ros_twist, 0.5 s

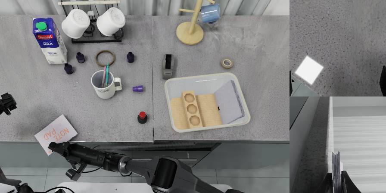R 193 339 9, 22 97 0, 0 0 100, 7. L 272 487 160, 37 28 -88, 57 -82 -3, 84. Camera -3 8 849, 44 0 -90, 1 -100 1

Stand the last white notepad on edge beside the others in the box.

right_twist: {linear: {x: -0.006, y: -0.024, z: 0.074}, angular: {x: -0.02, y: 0.01, z: 0.00}}
right_gripper: {position: 0.000}
left_twist: {linear: {x: 0.000, y: 0.000, z: 0.000}, angular: {x: 0.00, y: 0.00, z: 0.00}}
left_gripper: {position: 0.084}
